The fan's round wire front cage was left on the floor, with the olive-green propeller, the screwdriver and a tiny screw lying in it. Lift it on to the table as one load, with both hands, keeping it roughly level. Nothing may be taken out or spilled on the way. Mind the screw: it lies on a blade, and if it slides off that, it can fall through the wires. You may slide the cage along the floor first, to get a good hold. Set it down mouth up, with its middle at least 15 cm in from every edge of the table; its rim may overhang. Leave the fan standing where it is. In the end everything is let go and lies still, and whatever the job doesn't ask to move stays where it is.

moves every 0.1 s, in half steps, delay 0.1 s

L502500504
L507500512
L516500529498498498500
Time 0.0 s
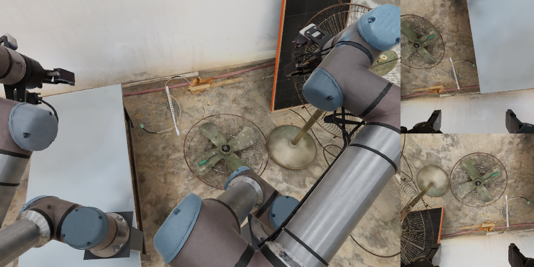C562 R585637370499588548400502496087 L403636362499586550400502495087

L529500550498496496500
L544502575496494492500
L560506598495492490500
L577512619493490488500
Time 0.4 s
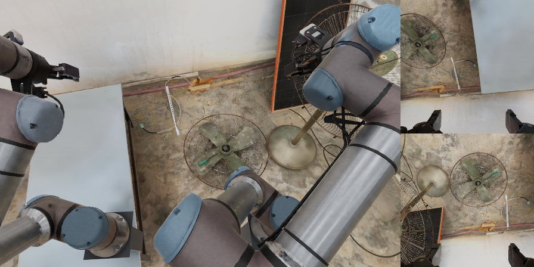C562 R585637370499588548400502496088 L406636367500587549400504493087

L594522640491488487500
L611534659491484485500
L630548676489484485500
L649566689489482483500
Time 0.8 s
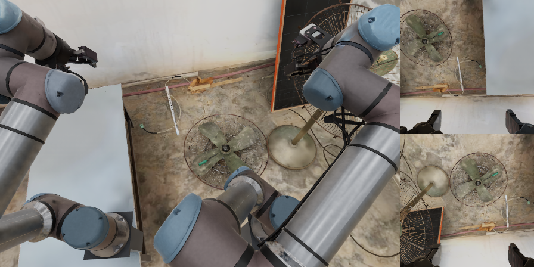C562 R585637370499588548400502496087 L416639383502589546401508488087

L669588700487480483500
L635574654489484485500
L649594659489482485500
L665618662487482485500
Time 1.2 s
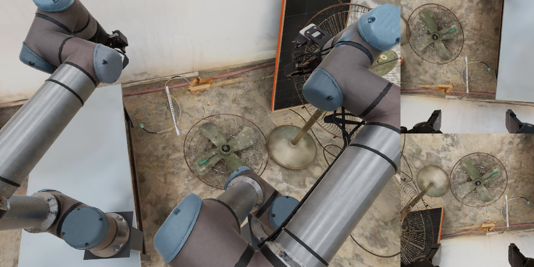C562 R585637370499588548400502496088 L433647405504591542403514480087

L635600628491484489500
L660630640489482489500
L682662645487480487500
L650636615489484489500
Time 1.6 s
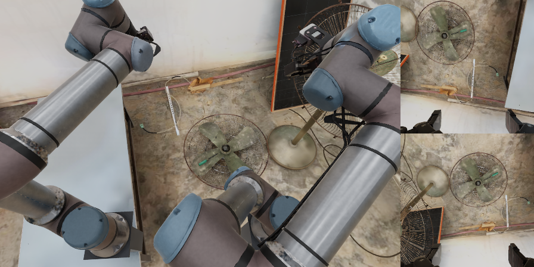C562 R585637370499588548400502496088 L451660422506592538406518472087

L675674622487482489500
L631632586490486491500
L659676593486482491500
L687722595484478491500
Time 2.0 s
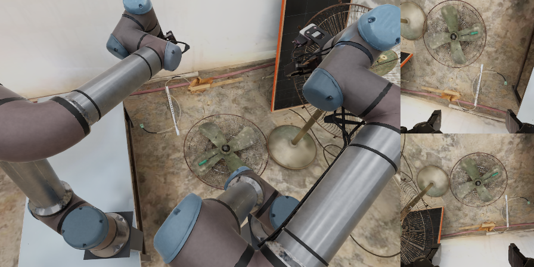C562 R585637370499588548400502496088 L470679436508594534409520464087

L656688575486482493500
L678736571486480491500
L631680548490486493500
L656730541488482493500
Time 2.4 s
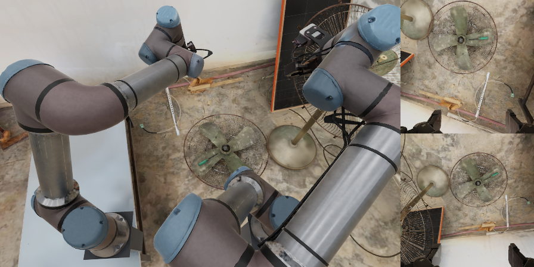C562 R585637370499588548400502496088 L490703446508595529413521456087

L617678527490486495500
L643734520486482495500
L609682512490486495500
L632742502488480495500
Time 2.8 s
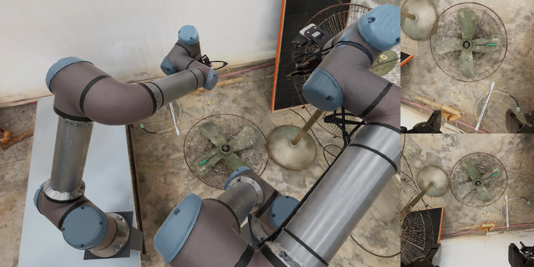C562 R585637370499588548400502496088 L508731450509597524417520448087

L600690496490486495500
L619752481488480497500
L589696481490486497500
L606756462488482497500
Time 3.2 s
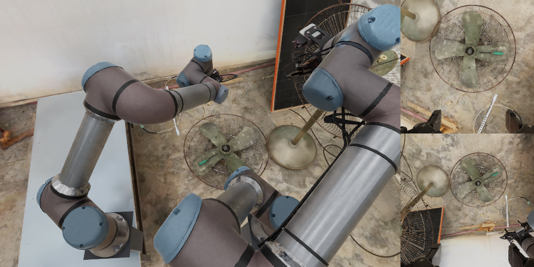C562 R585637370499588548400502496088 L520753450508597521420519443087

L580698467490486497500
L589758445488482497500
L567700454492486500500
L572756428490482499500
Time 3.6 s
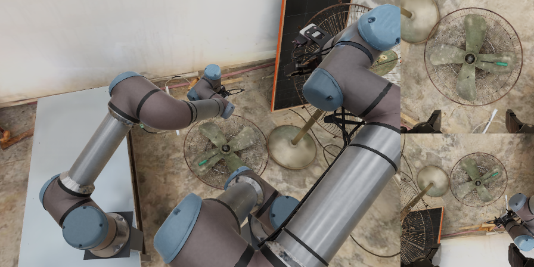C562 R585637370499588548400502496088 L530780446508598517425517436087

L554698441492486500500
L555750415490482499500
L540694432492486500500
L538744404490482501500
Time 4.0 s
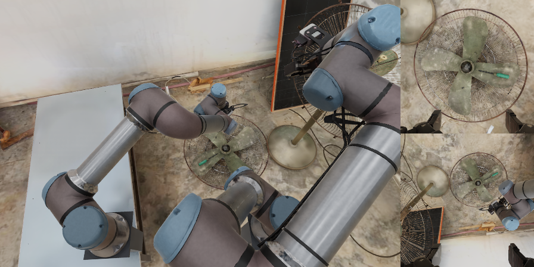C562 R585637370499588548400502496088 L538807438507599514429515431087

L525686423492486502500
L520732395490482501500
L510766370490480501500
L504720390492484502500
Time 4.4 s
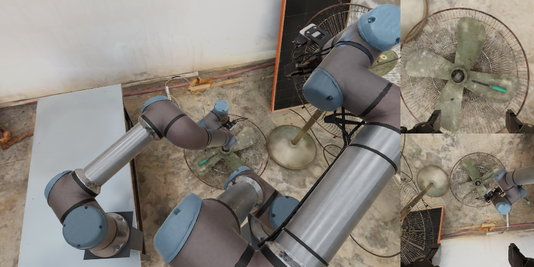C562 R585637370499588548400502496088 L541833428506599510434512426087

L492744369490482501500
L490678401492486502500
L477700382492484502500
L462716366492482504500
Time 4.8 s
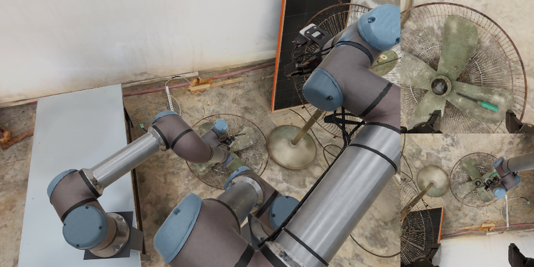C562 R585637370499588548400502496088 L541861414504600507440508421087

L466676390494486504500
L455686377494484504500
L445686373494484504500
L434688364492484504500
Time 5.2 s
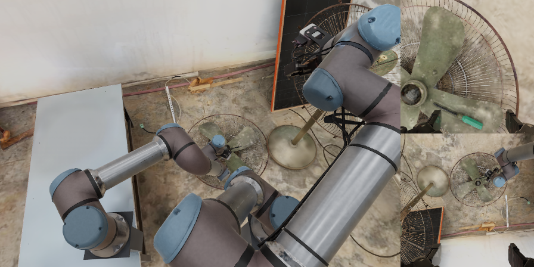C562 R585637370499588548400502496087 L537884400503600504445505417087

L428682364492484504500
L427664374494486504500
L432638390494488504500
L443608411496490504500
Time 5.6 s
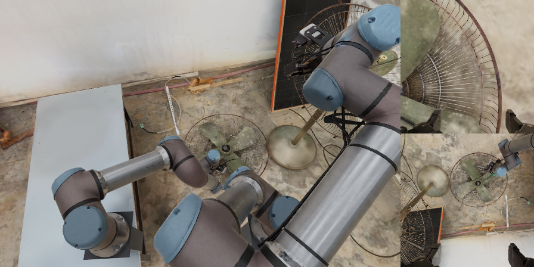C562 R585637370499588548400502496088 L529905384501600501451502413087

L458576435498492502500
L472548458
L483528475
L493514488
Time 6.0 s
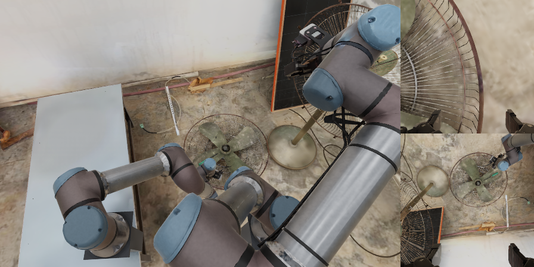C562 R585637370499588548400502496087 L523915375500600500454500411087

L496508494
L498504496
hold
hold
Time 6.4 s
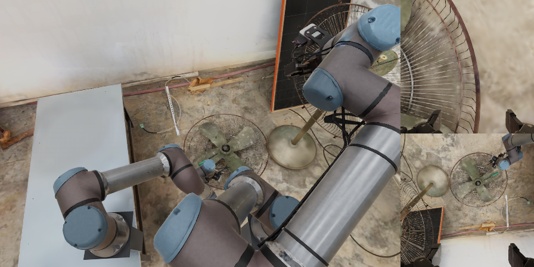C562 R585637370499588548400502496087 L522917374500600500454500411087

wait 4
L500510498500502500460
L500520498500502500460
L500528496500502500460
L500532496
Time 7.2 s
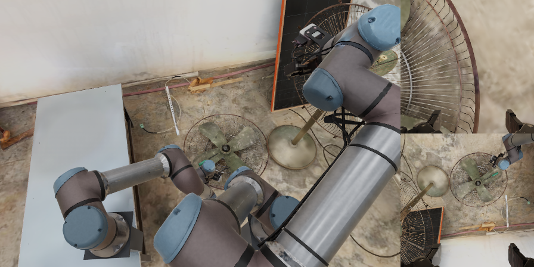C562 R585637370499588548400502496087 L522918374500600500454500411081

L500534496500502500465
L500532496500502500481
L500530496500502500492
L500526496500502500492
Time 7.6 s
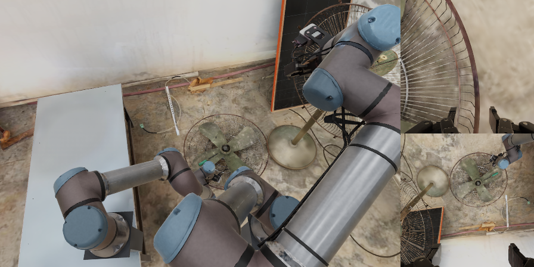C562 R585637370499588548400502496087 L522922373500600500453500412045

L500524498
L500520498
L500520500
L500518500
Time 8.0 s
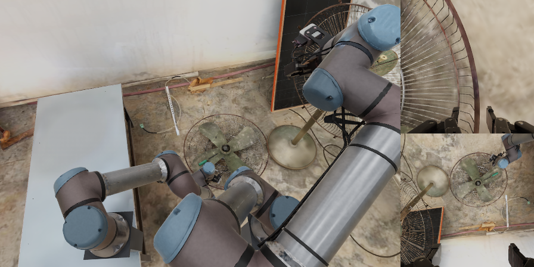C562 R585637370499588548400502496087 L522925373500600500453500412040

L502516500
L502514500
L502512500
L500512500
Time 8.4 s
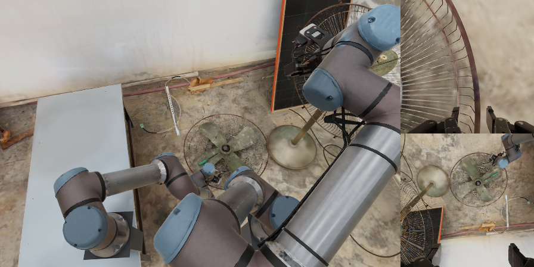C562 R585637370499588548400502496087 L522927373500600500453500412040

L500510500
L500510500
L500508500
L500508500
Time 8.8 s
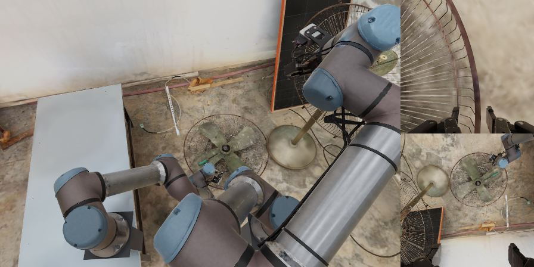C562 R585637370499588548400502496087 L522928373500600500453500412040

L500508500
L500508500
L500508500
L500508500
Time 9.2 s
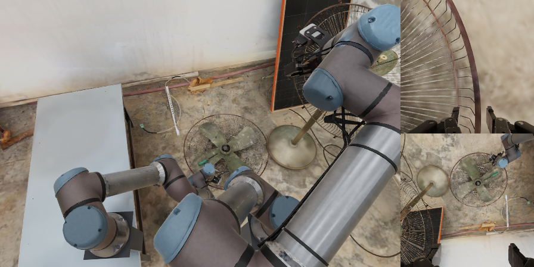C562 R585637370499588548400502496087 L522929373500600500453500412040

L500508500
L500508500
L500506500
L500504500
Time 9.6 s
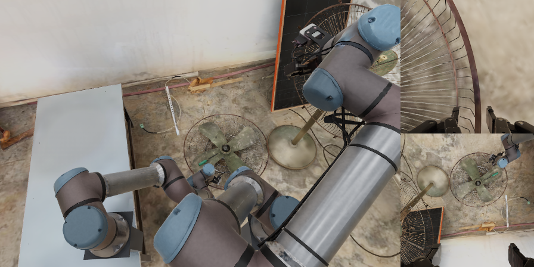C562 R585637370499588548400502496087 L522930373500600500453500412040

L502502502
L502502502
hold
hold
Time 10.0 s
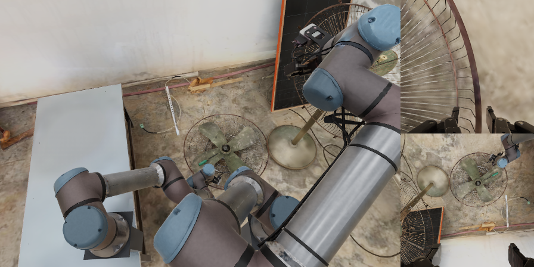C562 R585637370499588548400502496087 L522931373500600500453500412040

hold
hold
hold
R500502500 L498500500500500500461
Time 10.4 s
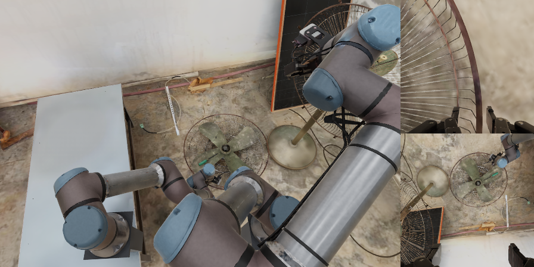C562 R585637370499588548400502496087 L522931373500600500453500412040

R500506500 L498500500500500500461
R500512502 L498502500500500500461
R498520502498500500500
R498526502 L500502500500500500474
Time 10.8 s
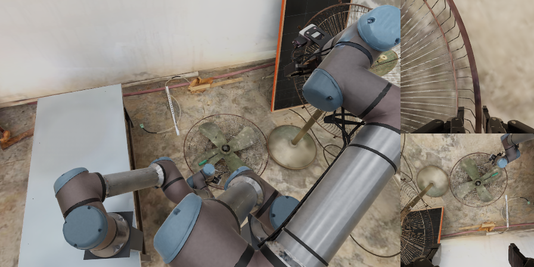C562 R585638370499588548400502496087 L522931373500600500453500412019

R496534502496500500500 L500502500500500500489
R496540504 L494502492500500500492
R496544504494500500500 L487502483500500500492
R498536504 L487502483500500500492
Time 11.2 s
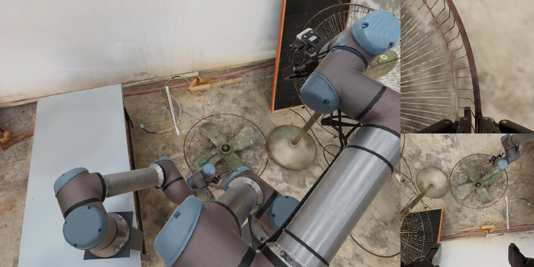C562 R585641370499588547400502496087 L522931373500600500452500412009

R498538504 L481502475
R498540504494500500500 L478502469498502502492
R498544504 L474502462
R498546504494500500500 L472500458
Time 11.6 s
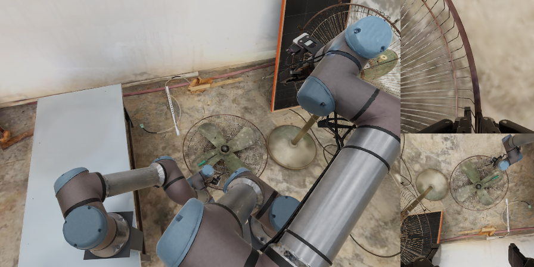C562 R585646370500589545400502496087 L521931371500600501452501412009

R496548504494500500500 L471500454
R496550504494500502500 L471500454
R498540504 L476500463
R498540504494500502500 L474502466500504500492
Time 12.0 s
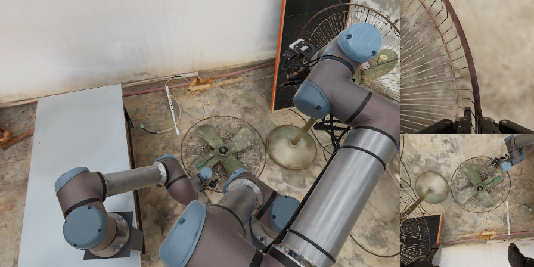C562 R584651371500590543400502496087 L517931366500600500452500412009

R498542504 L472502468
R496544504494500500500 L468502466
R496548504494500500500 L464502466500506502492
R496550504494500500500 L462502464500506502492
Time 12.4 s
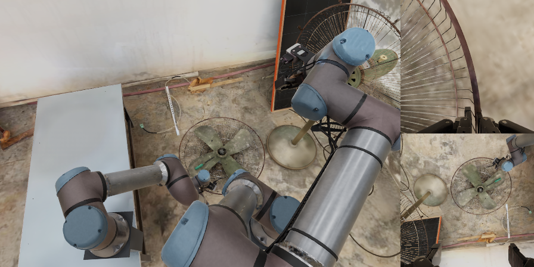C562 R584657371499591541400501496087 L514931362500600500450501413008

R496550506494500500500 L460502464498506502492
R496552506494500500500 L460500464498506502493
R496550506494500500500 L462500464498506502493
R496550504494500500500 L460500466498506502493
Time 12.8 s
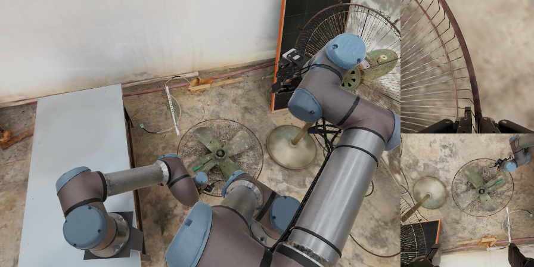C562 R583662372499592539400501495087 L510931359500600500449500414008

R496550504494500500500 L458500469500508500493
R500500500500500500500 L500500500500500500493
R500500500 L500500500
R500492500 L508500504
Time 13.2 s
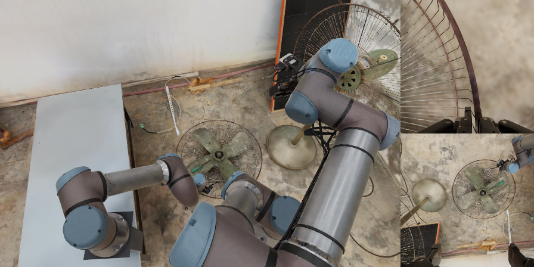C562 R583667372499593538400501495087 L507931357500600500447500415008

R500492500 L508498504
R500496500 L516498509
L518498509
L518498509
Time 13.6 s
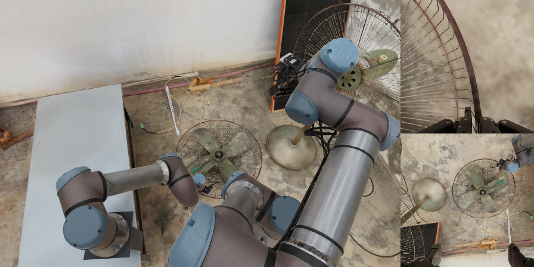C562 R583666372499592538400501495087 L507931357500600500448500415008

L514498507
L516498507
L514498507
L508500504
